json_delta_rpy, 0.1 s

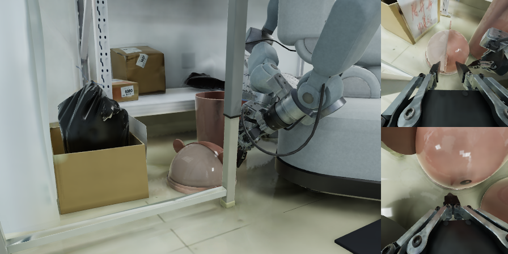R 161 123 42, 22 22 -95, 71 -70 0, 0. L 157 241 139, 72 -29 -63, -29 -95 11, 38. Camera -10 1095 415, 32 -92 -24, -94 -33 0

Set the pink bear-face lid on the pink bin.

{"left": {"position": {"x": -2.1, "y": 0.9, "z": -1.3}, "rotation": {"roll": 0.5, "pitch": -1.2, "yaw": -1.0}, "grip": 0.40}}
